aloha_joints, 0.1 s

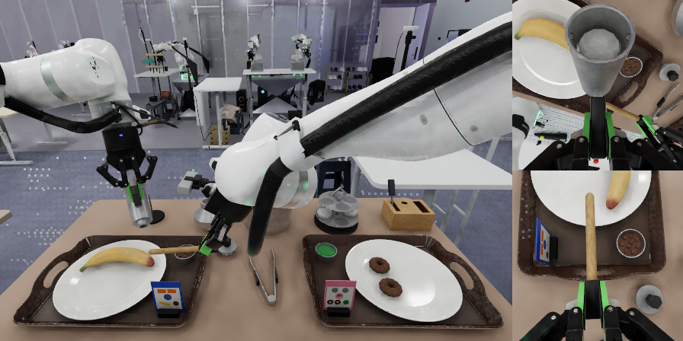R joints 5 12 45 -120 20 150 -58, 400 112 120, 0 53 -85, 100 1 0, 19. L joints -28 -6 19 -112 -10 95 -36, 465 287 219, -24 -14 -96, 48 -88 1, 19. Camera -102 -24 555, 90 3 -43, 3 -100 -2
[-0.493, -0.103, 0.333, -1.960, -0.181, 1.658, -0.628, 0.22, 0.085, 0.206, 0.789, -2.100, 0.355, 2.612, -1.004, 0.22]

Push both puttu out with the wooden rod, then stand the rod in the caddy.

[-0.450, -0.145, 0.373, -2.036, -0.286, 1.622, -0.740, 0.00, 0.085, 0.204, 0.788, -2.097, 0.355, 2.606, -1.002, 0.00]
